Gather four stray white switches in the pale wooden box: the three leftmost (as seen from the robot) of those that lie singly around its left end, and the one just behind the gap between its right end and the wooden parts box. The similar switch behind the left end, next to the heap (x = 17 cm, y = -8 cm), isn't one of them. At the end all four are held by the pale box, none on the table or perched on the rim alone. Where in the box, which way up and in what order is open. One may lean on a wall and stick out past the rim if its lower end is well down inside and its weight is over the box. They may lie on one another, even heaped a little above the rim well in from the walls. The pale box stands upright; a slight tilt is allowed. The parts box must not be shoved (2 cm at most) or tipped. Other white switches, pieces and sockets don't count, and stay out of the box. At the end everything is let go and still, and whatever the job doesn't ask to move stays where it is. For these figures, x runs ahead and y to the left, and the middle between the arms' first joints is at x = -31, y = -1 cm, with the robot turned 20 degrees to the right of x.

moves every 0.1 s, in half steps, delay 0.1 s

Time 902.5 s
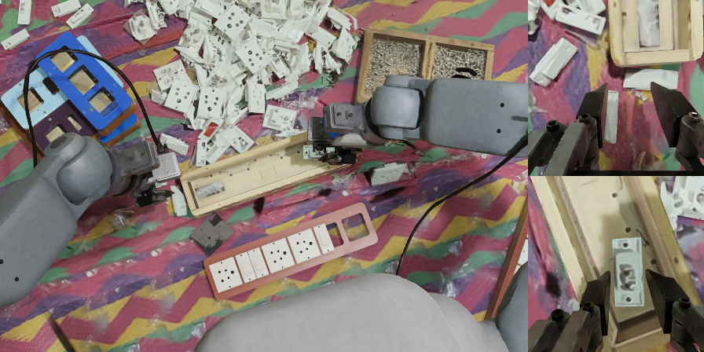C579 R529856331467595499500501600031e611718305 L459850314533594509528500404036e400731238

R503448505 L479502501
R521440506 L479502501500504500500
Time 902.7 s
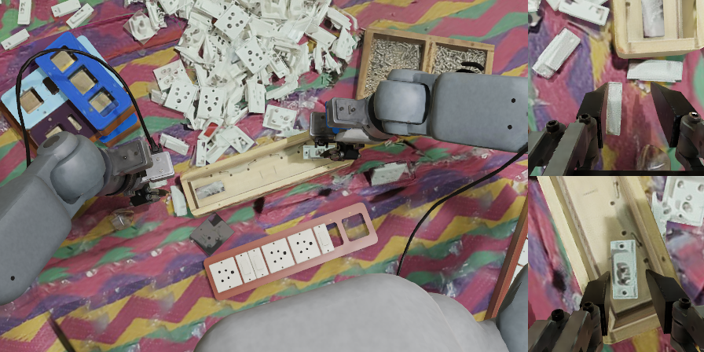C579 R529851331467594498499501600031e614715305 L457850314533594509527500404036e399731238

R529434514 L475504501
R525442513502498501530 L477504502
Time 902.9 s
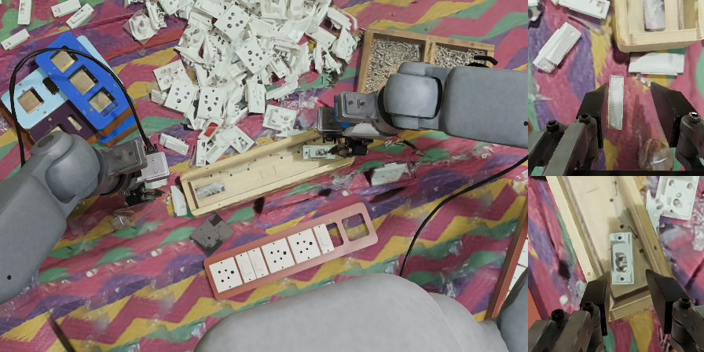C579 R533844333467594499500501600031e618711304 L455850314534594509526500404036e399730238

R525450513502498501530 L479504501
R524460511500500500521 L483502502500502500500
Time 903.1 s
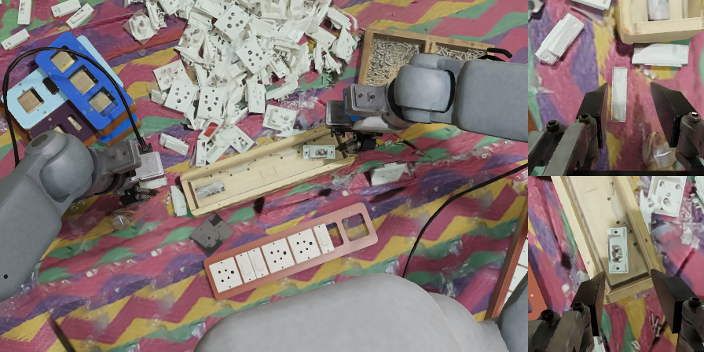C579 R535840334467594499499501600048e621708303 L453851314533594509526500404036e399730238

R521470508500500500506 L487500501
R515476506 L489500501
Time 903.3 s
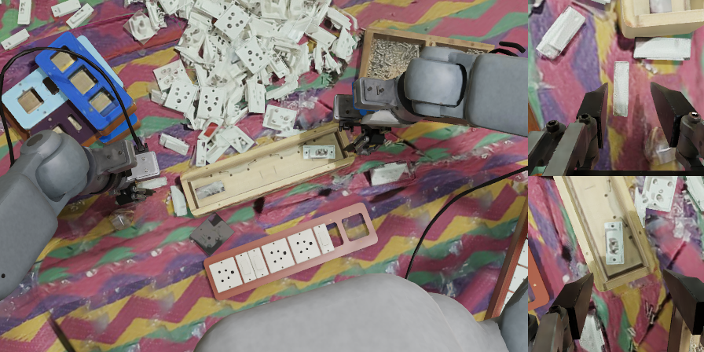C579 R538836335467594499499501600061e623705302 L451851315534594509526500403036e398730238

R513480506 L488502499
R509484505 L487502501500502500500
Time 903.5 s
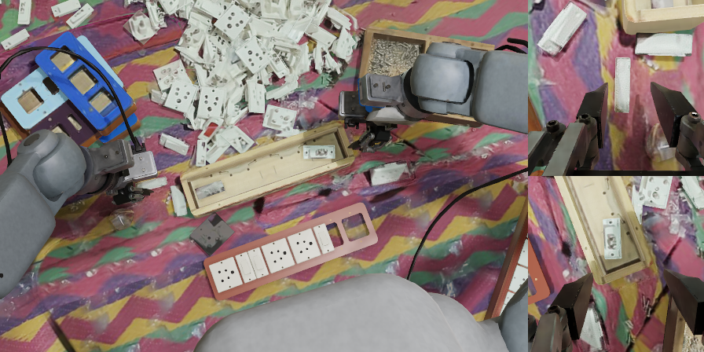C579 R539834335467594499499501600062e625703301 L451851315534594509526500403036e398729238

R509486505 L487502501
R510488503 L489502501
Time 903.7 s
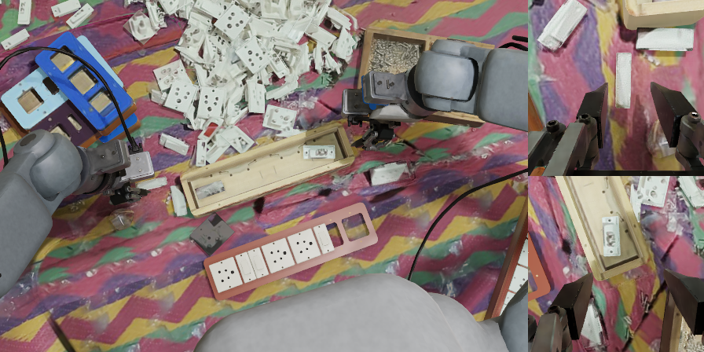C579 R540833336467594499499501600062e626702301 L449851315534594508525500403036e398729238

R510488503 L490502499
R507488504 L490502499500502500500
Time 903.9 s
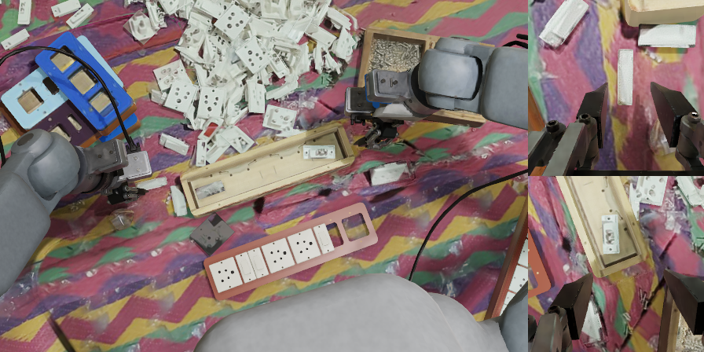C579 R542832336467594499499501600062e627701300 L448851315534594508525500403036e398729238

R505490504 L492500500
R502494501 L494500500
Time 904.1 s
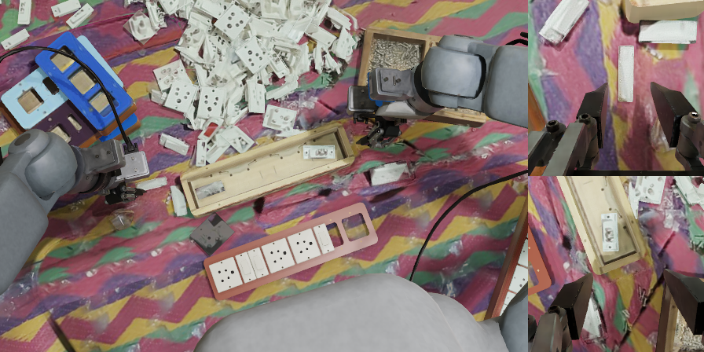C579 R542831336467594499499501600062e627701300 L447851315534594508525500403036e398729238

hold
hold
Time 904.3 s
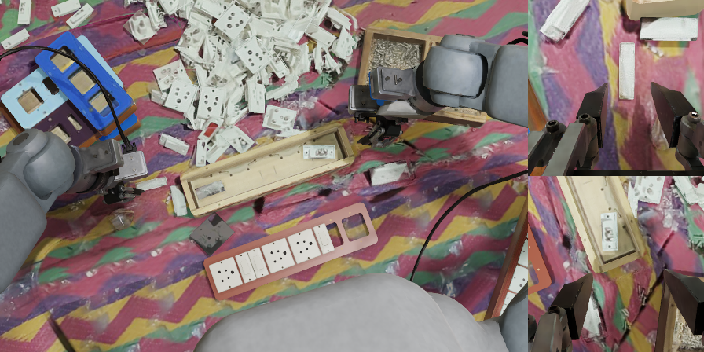C579 R542831336467594499499501600062e627700300 L447851315534594508525500403036e398729238

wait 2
L510526503500502500500
L517552505
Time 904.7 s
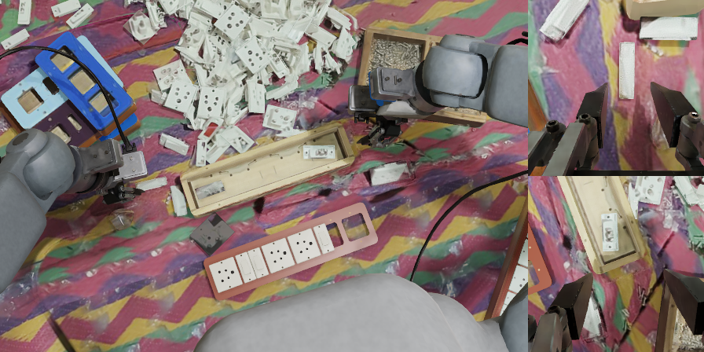C579 R542831336467594499499501600062e627700300 L447852315534594508524500403036e398729239

L520556501
L513548497
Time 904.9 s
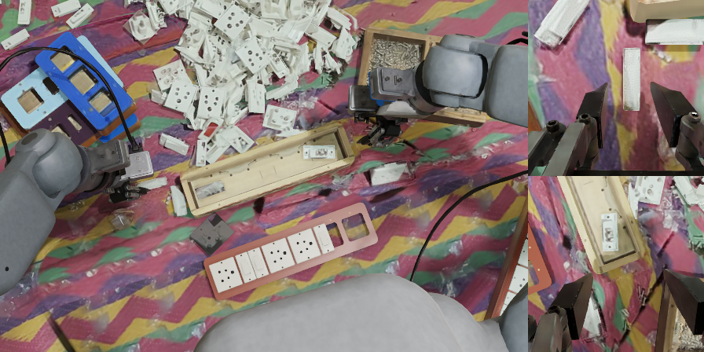C579 R542831336467594499499500600062e627700300 L449857316534594508523500403036e401732241

L506526500499500502464
L503510497499502502464
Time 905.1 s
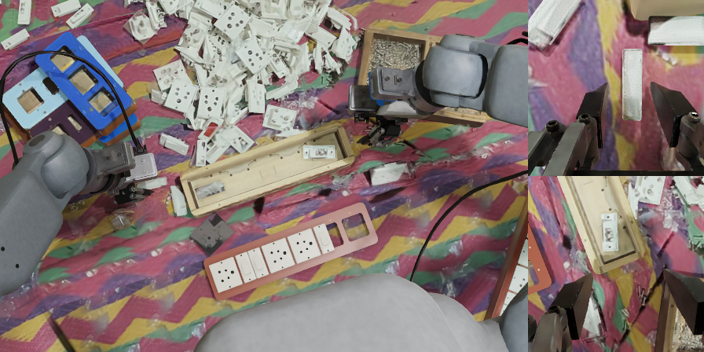C579 R542831336467594499499500600062e627700300 L450862316534594508523500403023e404734242

L502502501500500500476
L502500501500500500486
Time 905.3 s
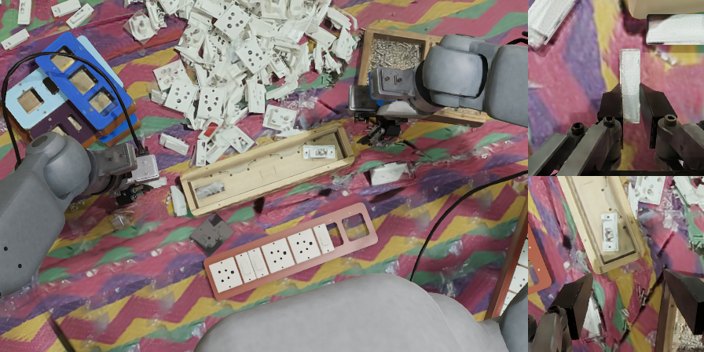C579 R542831336467594499499501600062e627700300 L450862316533594508523500403014e404734243

L502500501500500500486
L502500501500500500486
L504472501
L504444501
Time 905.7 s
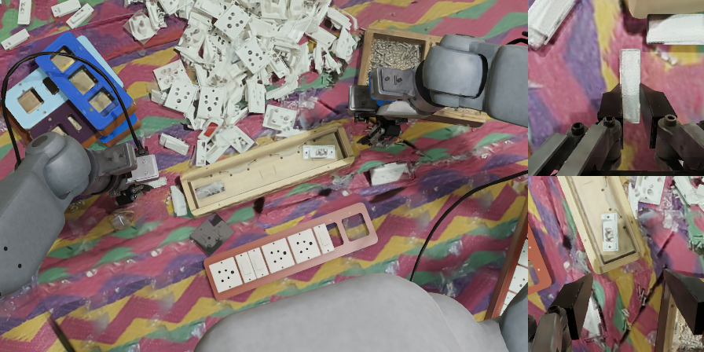C579 R542831336467594499499501600062e627700300 L450860315533594507523499403014e403733242

L526430505
L551430504
